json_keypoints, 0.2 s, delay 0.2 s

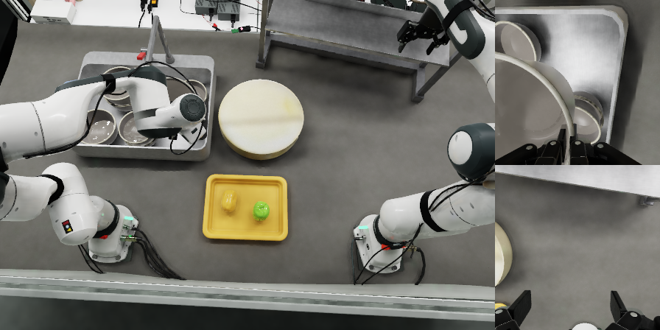R 519 -522 438, -11 1 -99, -6 -100 0, 89. L 318 288 265, 32 40 -86, -94 1 -34, 8. Camera -190 7 1220, 35 0 -94, 4 -100 1
{"right": {"points": [532.9, -523.1, 556.8, 522.5, -467.7, 437.7, 516.3, -576.4, 437.4]}, "left": {"points": [279.4, 240.3, 368.0, 304.3, 288.2, 259.9, 330.7, 287.9, 269.5]}}

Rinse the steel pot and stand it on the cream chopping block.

{"left": {"points": [263.5, 208.5, 339.6, 313.8, 284.3, 260.7, 331.2, 279.7, 270.0]}}
